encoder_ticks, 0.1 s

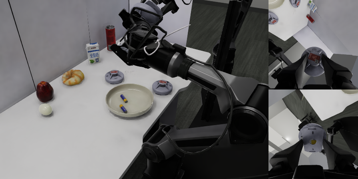R joints 44 84 -90 49 57 74, 183 59 424, 3 90 -44, -64 -32 -70, 60. L joints -5 41 -43 -76 52 -57, 186 119 395, 54 -83 -13, 65 30 70, 43. Camera -159 683 651, 43 -67 -60, -84 -54 -1
2544,3002,1021,2602,2700,2894,60,1987,2515,1564,1180,2644,1402,43

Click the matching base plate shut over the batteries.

2551,3007,1026,2598,2682,2896,45,1987,2515,1564,1180,2644,1402,20
